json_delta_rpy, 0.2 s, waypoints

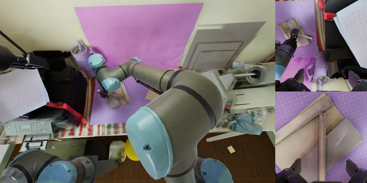R 473 187 59, 0 1 -100, -95 32 0, 87. L 371 372 445, 50 0 -86, -1 100 0, 87. Camera 66 -7 779, 49 0 -87, -2 -100 0

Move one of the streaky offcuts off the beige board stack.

{"right": {"position": {"x": -0.6, "y": -0.4, "z": -2.0}, "rotation": {"roll": -0.1, "pitch": 0.1, "yaw": 0.1}, "grip": 0.54}}
